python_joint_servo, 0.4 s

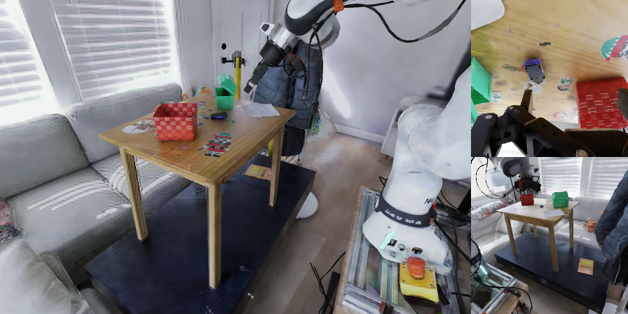R joints 16 -24 -27 -139 16 145 -44, 538 -68 137, 50 25 -83, -39 92 4, 87. Camera 145 670 366, 44 -73 -52, -86 -51 1
arm.servo_j([0.286, -0.412, -0.479, -2.431, 0.281, 2.535, -0.774])
arm.gripper.move(0.087)

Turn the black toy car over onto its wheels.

arm.servo_j([0.486, -0.267, -0.672, -2.371, 0.569, 2.640, -1.136])
